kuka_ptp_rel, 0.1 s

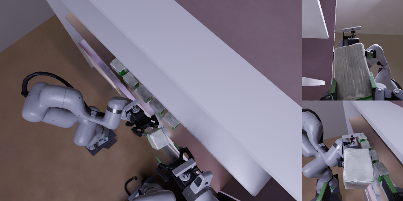R joints 57 -71 -21 -128 20 113 -38, 226 -130 400, 14 91 -40, 99 -15 -1, 87. L joints -59 -50 26 -160 -126 104 131, 242 -36 327, -6 -75 65, -98 16 9, 52. Camera 164 -108 1237, 19 20 -96, 73 -68 0

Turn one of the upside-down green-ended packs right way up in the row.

R: PTP_REL {A1 -0.15, A2 0.13, A3 0.09, A4 0.12, A5 0.16, A6 -0.01, A7 1.07}
R: GRIP(87.1)
L: PTP_REL {A1 -0.30, A2 0.49, A3 0.26, A4 0.03, A5 -0.73, A6 -1.25, A7 0.52}
L: GRIP(11.7)
